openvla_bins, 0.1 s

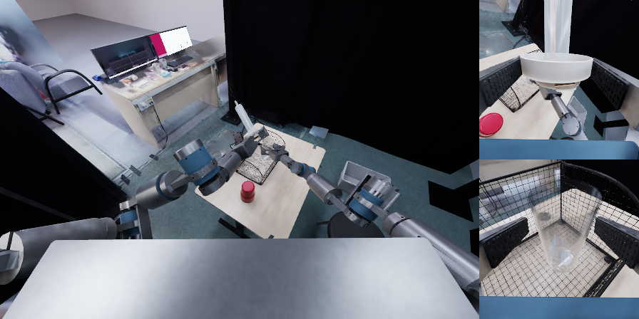R 184 -88 1070, -21 -36 91, 97 -21 14, 87. L 58 -98 639, 32 -42 85, 78 -39 -49, 84. Base. Camera 917, -1 -62 -78

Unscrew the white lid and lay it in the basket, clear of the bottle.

130 127 124 129 129 126 241 126 126 128 130 122 136 117 128 128 128
